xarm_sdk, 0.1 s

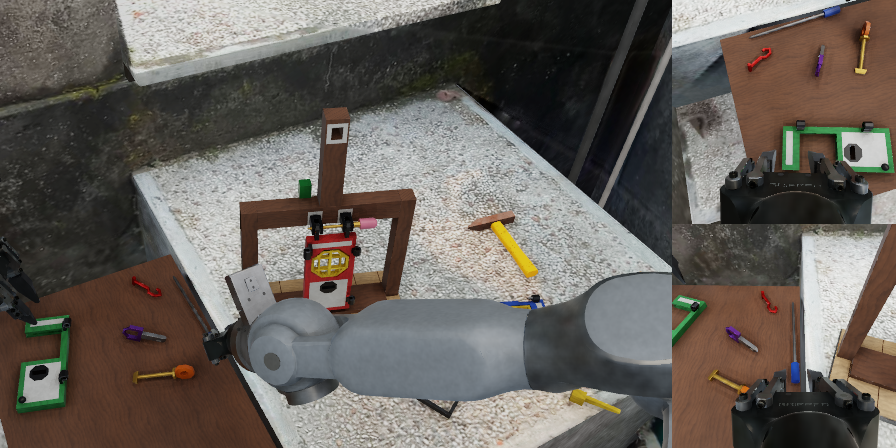R 627 72 46, 61 32 -73, 47 -88 0, 25. L 673 333 50, 6 -34 -94, -99 -14 -1, 39. Camera 2 3 869, 71 -10 -69, -7 -100 7
right.set_servo_cartesian([627.4, 71.9, 45.6, -179.9, -43.5, 28.0])
right.set_gripper_position(209)
left.set_servo_cartesian([673.5, 333.4, 50.5, -179.6, -20.1, -81.8])
left.set_gripper_position(326)

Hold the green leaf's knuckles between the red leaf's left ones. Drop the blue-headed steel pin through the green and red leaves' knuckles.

right.set_servo_cartesian([637.3, 76.1, 29.5, -180.0, -44.2, 28.1])
right.set_gripper_position(215)
left.set_servo_cartesian([675.8, 329.0, 33.8, -179.7, -20.3, -81.7])
left.set_gripper_position(315)
